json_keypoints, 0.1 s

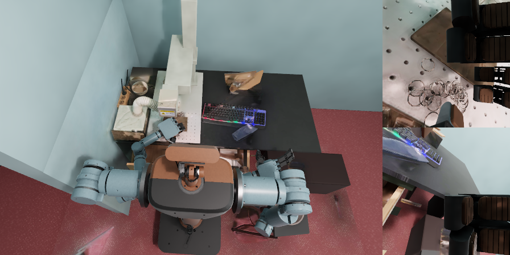R 268 -423 124, 78 -3 -63, 3 100 -1, 145, tips -79 -43 124, -126 -204 92, -101 -217 86, -14 -82 62, 5 -92 53. L 422 116 27, 18 10 -98, 85 -52 10, 32, tips -72 79 103, -74 119 110, -52 133 110, -12 83 61, 8 92 53. Camera -191 -10 1245, 48 3 -88, 5 -100 0
{"right": {"points": [174.9, -419.9, 198.9, 266.0, -505.6, 124.5, 270.9, -341.0, 123.2], "thumb": [-78.7, -42.7, 123.7], "index": [-125.5, -204.0, 91.6], "middle": [-100.6, -217.2, 86.0], "ring": [-14.2, -81.7, 61.7], "little": [5.4, -92.0, 52.7]}, "left": {"points": [400.5, 103.9, 144.5, 444.4, 102.5, 29.8, 400.1, 130.0, 24.5], "thumb": [-72.4, 79.2, 103.3], "index": [-73.9, 119.4, 110.0], "middle": [-52.1, 133.2, 110.2], "ring": [-12.1, 82.6, 61.4], "little": [8.3, 91.7, 53.3]}}

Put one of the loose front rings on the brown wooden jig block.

{"right": {"points": [174.9, -420.0, 198.8, 266.0, -505.7, 124.3, 270.9, -341.0, 123.1]}, "left": {"points": [401.6, 99.2, 137.9, 447.4, 97.2, 23.7, 400.9, 126.0, 17.8], "thumb": [-72.5, 79.4, 103.1], "index": [-73.6, 118.7, 109.7], "middle": [-51.8, 132.4, 109.9], "ring": [-12.1, 82.8, 61.9], "little": [8.3, 91.9, 53.7]}}
